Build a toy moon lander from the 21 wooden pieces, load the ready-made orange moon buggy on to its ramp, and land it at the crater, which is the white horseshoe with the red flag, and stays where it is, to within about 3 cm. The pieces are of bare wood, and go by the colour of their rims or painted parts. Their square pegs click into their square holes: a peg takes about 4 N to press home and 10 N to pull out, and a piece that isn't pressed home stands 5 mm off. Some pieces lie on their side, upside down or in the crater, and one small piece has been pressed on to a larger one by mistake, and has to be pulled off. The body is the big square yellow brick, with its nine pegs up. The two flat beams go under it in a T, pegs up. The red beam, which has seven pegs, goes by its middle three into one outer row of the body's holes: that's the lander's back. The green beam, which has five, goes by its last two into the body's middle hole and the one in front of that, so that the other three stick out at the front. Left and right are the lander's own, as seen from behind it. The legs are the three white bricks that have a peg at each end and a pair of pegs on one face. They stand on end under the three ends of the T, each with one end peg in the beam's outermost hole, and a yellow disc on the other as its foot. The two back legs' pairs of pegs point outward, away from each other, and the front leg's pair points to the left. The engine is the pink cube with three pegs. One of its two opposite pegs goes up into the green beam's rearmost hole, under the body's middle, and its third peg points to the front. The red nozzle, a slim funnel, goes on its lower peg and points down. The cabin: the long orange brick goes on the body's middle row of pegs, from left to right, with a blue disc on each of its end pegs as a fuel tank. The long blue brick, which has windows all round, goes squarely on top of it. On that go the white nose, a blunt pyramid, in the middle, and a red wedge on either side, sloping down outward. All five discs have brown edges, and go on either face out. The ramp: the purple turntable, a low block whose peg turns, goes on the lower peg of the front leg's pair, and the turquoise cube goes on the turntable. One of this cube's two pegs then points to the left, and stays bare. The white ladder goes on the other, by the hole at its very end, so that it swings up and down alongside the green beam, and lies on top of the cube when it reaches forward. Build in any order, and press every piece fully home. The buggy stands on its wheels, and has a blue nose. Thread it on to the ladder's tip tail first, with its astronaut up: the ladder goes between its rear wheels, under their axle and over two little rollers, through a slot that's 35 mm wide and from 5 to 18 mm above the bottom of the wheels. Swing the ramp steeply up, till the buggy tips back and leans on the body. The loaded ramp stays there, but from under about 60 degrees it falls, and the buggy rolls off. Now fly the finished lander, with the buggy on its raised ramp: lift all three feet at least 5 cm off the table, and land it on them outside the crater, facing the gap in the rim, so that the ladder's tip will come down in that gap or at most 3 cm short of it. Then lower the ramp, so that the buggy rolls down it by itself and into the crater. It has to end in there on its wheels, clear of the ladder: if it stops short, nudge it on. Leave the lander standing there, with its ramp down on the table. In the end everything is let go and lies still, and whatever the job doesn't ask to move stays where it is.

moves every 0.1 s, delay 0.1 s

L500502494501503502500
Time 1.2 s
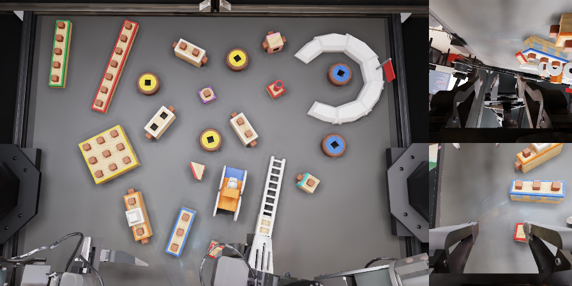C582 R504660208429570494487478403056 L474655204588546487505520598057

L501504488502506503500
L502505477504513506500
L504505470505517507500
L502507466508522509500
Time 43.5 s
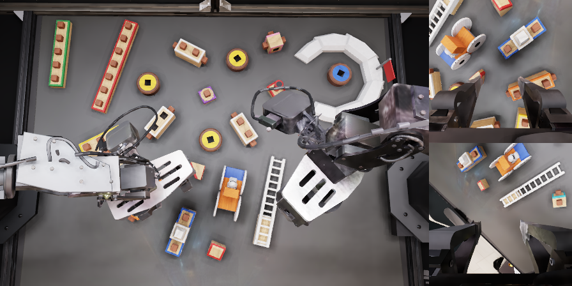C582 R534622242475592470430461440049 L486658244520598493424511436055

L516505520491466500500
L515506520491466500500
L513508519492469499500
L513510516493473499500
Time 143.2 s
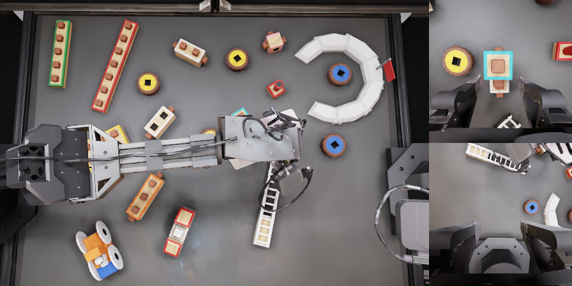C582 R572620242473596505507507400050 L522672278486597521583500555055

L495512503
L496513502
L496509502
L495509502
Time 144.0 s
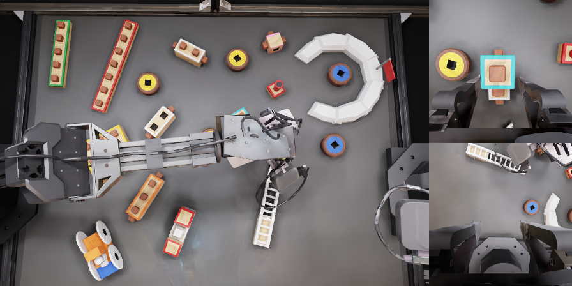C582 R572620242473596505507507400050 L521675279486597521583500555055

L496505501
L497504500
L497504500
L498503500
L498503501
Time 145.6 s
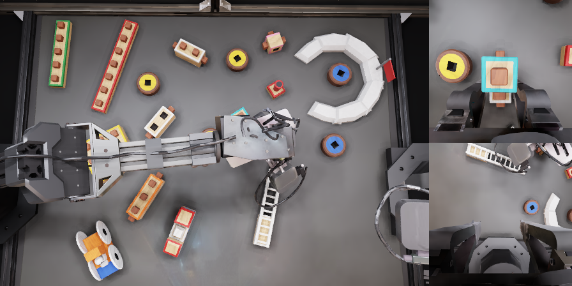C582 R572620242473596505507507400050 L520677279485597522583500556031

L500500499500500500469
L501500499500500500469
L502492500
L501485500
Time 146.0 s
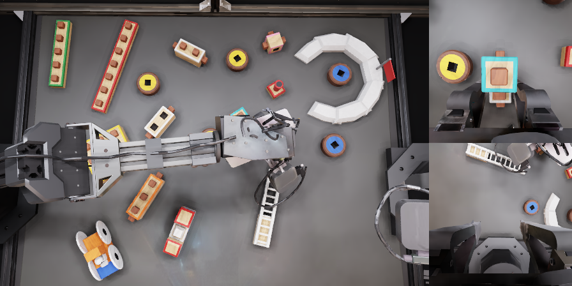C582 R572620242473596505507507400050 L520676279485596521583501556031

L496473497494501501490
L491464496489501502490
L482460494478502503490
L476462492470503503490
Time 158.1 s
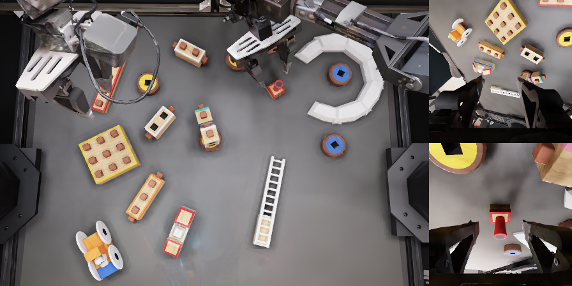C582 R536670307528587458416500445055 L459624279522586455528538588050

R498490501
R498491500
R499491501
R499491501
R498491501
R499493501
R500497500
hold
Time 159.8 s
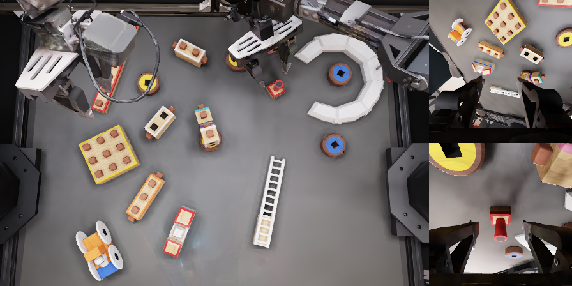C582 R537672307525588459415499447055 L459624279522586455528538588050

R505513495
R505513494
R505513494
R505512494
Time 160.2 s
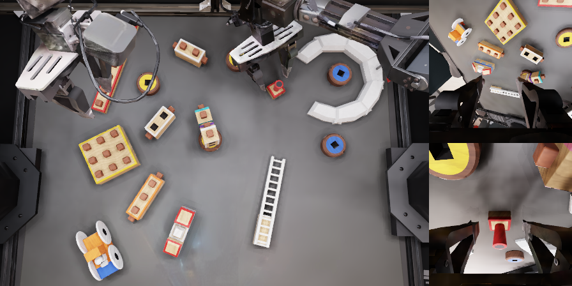C582 R537675306525588459415499447055 L459624279522586455528538588050

R504511494
R505511494
R504509495
R503507495
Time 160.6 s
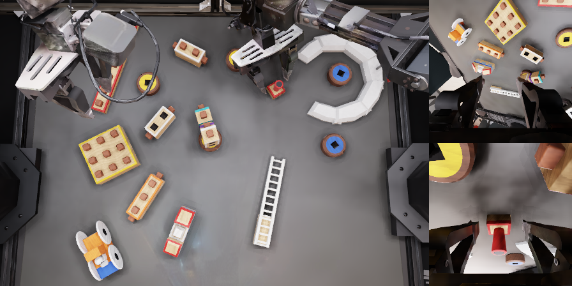C582 R538677305525588459415500448055 L459624279522586455528538588050

R502505496
R502505496
R502504496
R502504497
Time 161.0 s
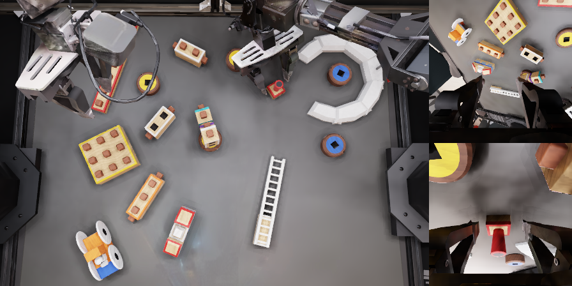C582 R539677305525587458415500447055 L459624279522586455528538588050

R501503498
R500503499
R500503499
R500502499
hold
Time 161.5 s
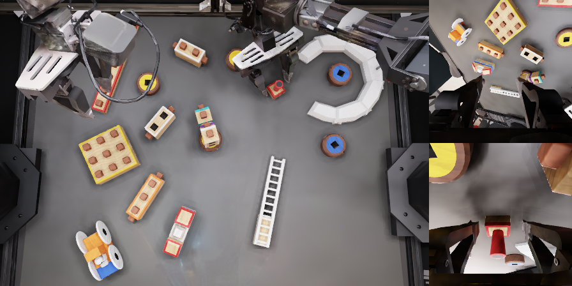C582 R539678304526587458415500447055 L459624279522586455528538588050

hold
hold
R500500500500501500460
R500500500499501500460
R499500500499501501460
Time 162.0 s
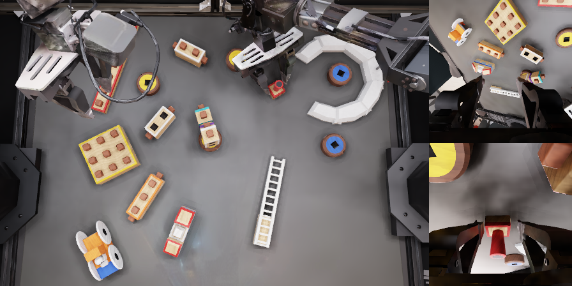C582 R539678304526587458415500447030 L459624279522586455528538588050

R499500500500500501470
R499500501500500501470
R501500500500500500470
R500493501
R500485501
R503475498504502496490
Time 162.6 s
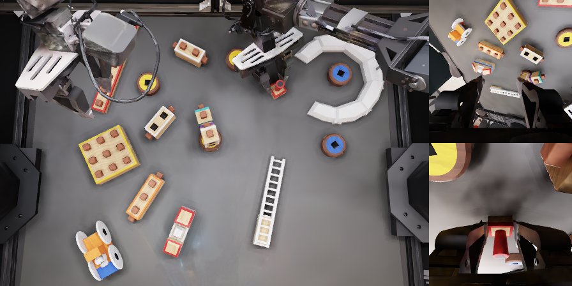C582 R539678304527586457415500447030 L459624279522586455528538588050

R504466496508503492490
R508470491516504485490
R513480487521505480490
R516489487526505479490
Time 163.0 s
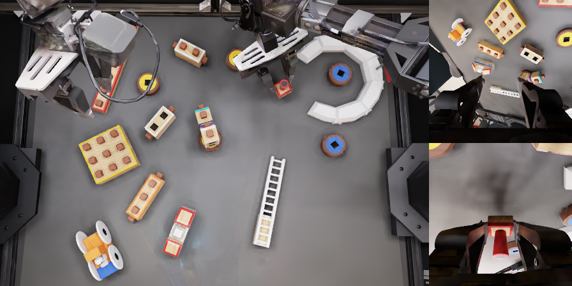C582 R542671301539586468414521454030 L459624279522586455528538588050

R517491490529505480490
R517491495531504483490
R516490498533503485490
R514489501534502488490
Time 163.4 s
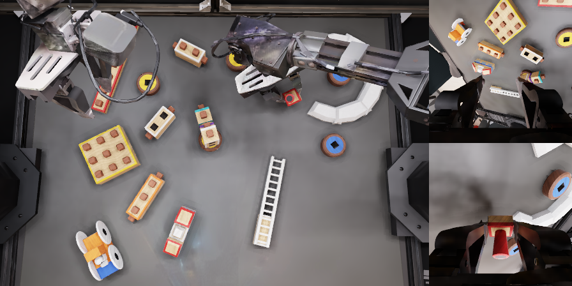C582 R548670298557582495420554474030 L459624279522586455528538588050

R511488502536501491490
R508488505536499495490
R506486506537497497490
R502487507537495501490
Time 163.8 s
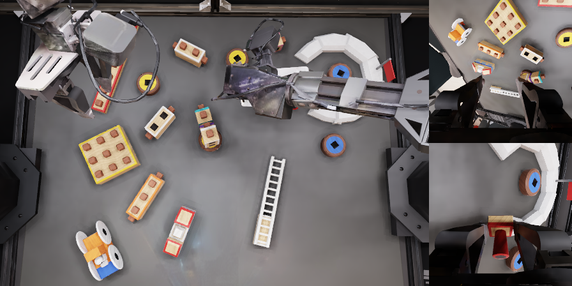C582 R550668298563573528424565501030 L459624279522586455528538588050

R499487508537494504490
R494488507535492508490
R491489507534490510490
R486489503532487513490
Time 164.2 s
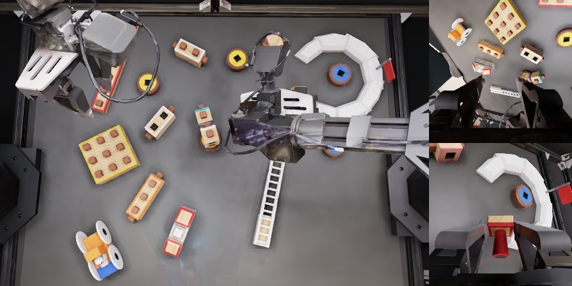C582 R549666300554559560418553521030 L459624279522586455528538588050

R483489502531486515490
R478489498527484518490
R476489495524482519490
R477491493519482518490
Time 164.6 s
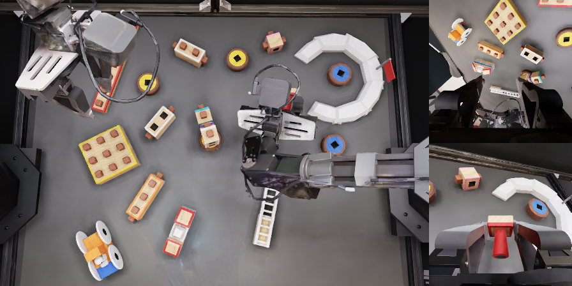C582 R542665298530545584406527519030 L459624279522586455528538588050

R478492491515483517490
R481497490511485515490
R483501490509487513490
R488508493507490509490
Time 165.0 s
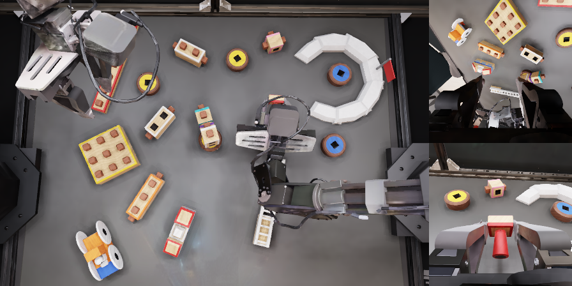C582 R535665294506537593400506505030 L459624279522586455528538588050

R492514495505493505490
R497517498503496502490
R500516499502498500490
R501512500
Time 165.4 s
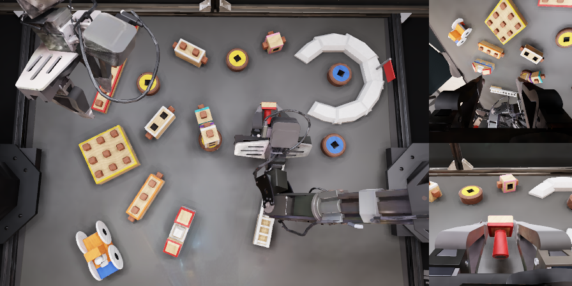C582 R533670293500534594400500500030 L459624279522586455528538588050

R501509501
R500504501
hold
hold
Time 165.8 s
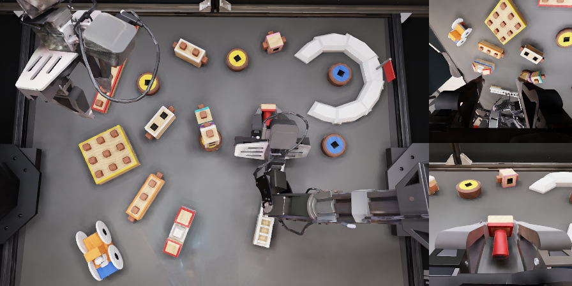C582 R533672293500534594400501500030 L459624279522586455528538588050

hold
hold
hold
hold
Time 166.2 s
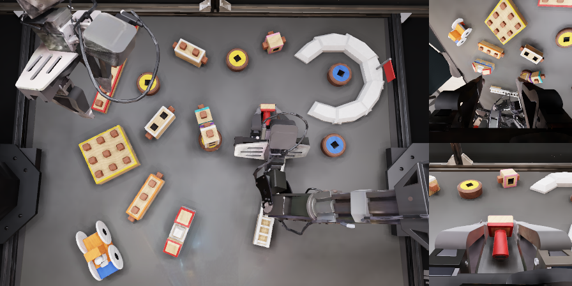C582 R533672293499534594400501499030 L459624279522586455528538588050

hold
hold
R501503500
R502505500
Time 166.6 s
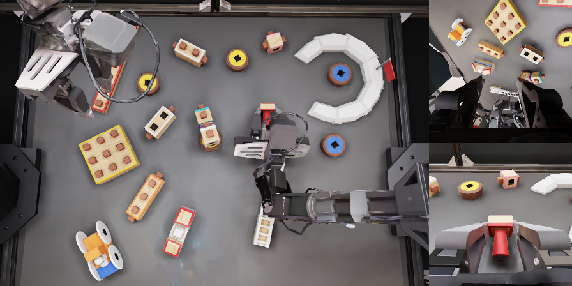C582 R533672293499533594400501499030 L459624279522586455528538588050

R501506499
R500506499
R499504499
hold
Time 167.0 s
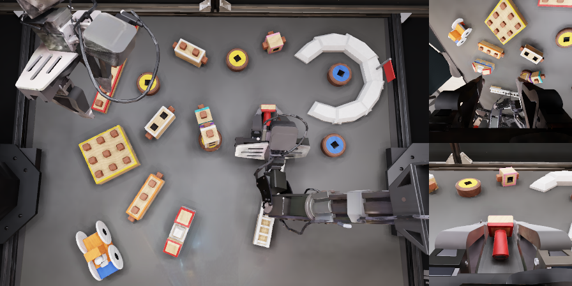C582 R533674293499533595400501499030 L459624279522586455528538588050

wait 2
R500501499499499500514
R500502500499499500509
R500501500499500500507
hold
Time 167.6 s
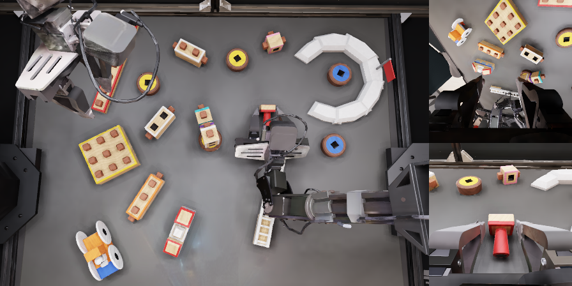C582 R533675293499534594400501498039 L459624279522586455528538588050

hold
hold
R500495494500500500511
R499491488501500500511
R502481481499504498507
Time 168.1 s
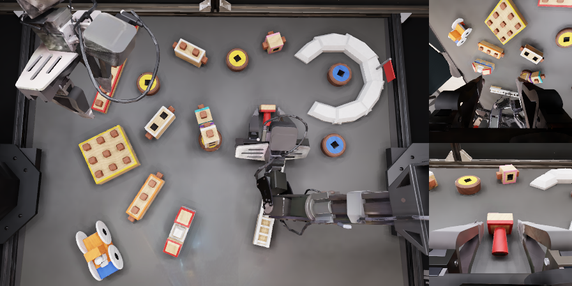C582 R534674291499533594400502499048 L459624279522586455528538588050

R506473476497507496500
R513469487491515493500
R519470497486521490500
R523473507480525489500
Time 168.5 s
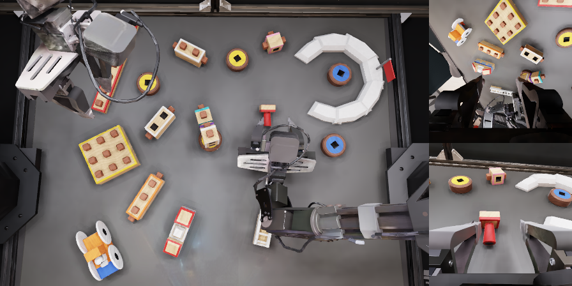C582 R539666285516540590402516511049 L459624279522586455528538588050

R524476512477525490500
R520477510474522493506
R516477505471519495506
R510480502469516498500
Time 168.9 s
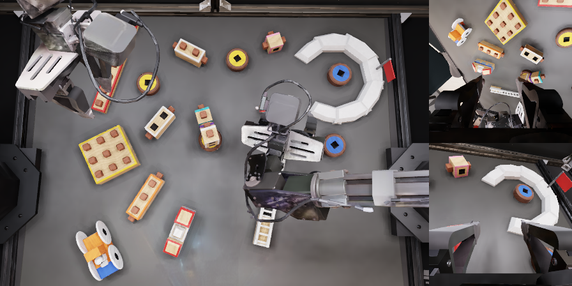C582 R548660288546559567412538527055 L459624279522586455528538588050

R506482501468513501500
R501487500467510505500
R496490500466508508500
R489496501467505512500
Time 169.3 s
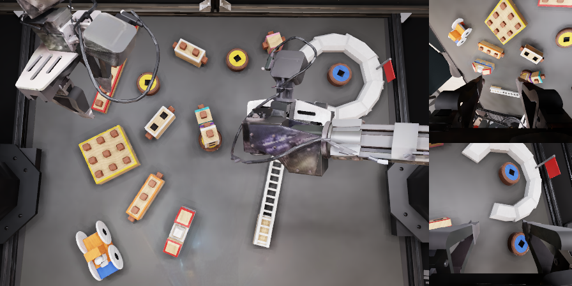C582 R550657287553580527415551516055 L459624279522586455528538588050

R485500503468504515500
R478504507470503519500
R475506511472504522500
R471508517475504525500
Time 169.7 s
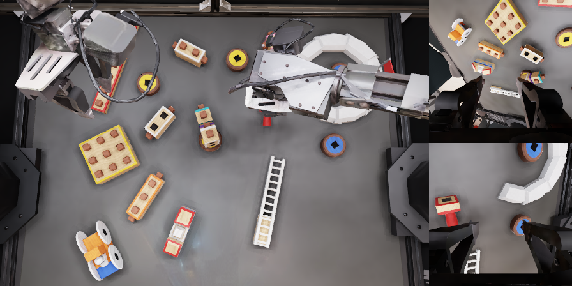C582 R545660287537593492407537500055 L459624279522586455528538588050

R468506521477504528500
R470505524482504528500
R471503526486504527500
R477509519492504520500
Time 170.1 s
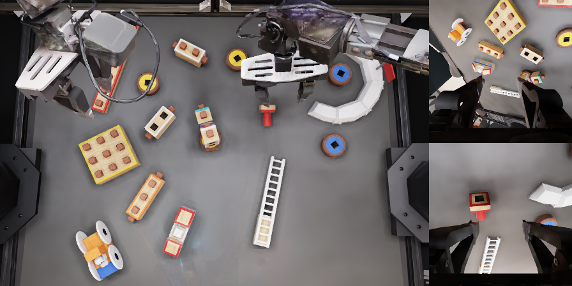C582 R537663294510595469400509497055 L459624279522586455528538588050

R482515511496504514500
R488516504499502509500
R493515500500501505500
R497509500
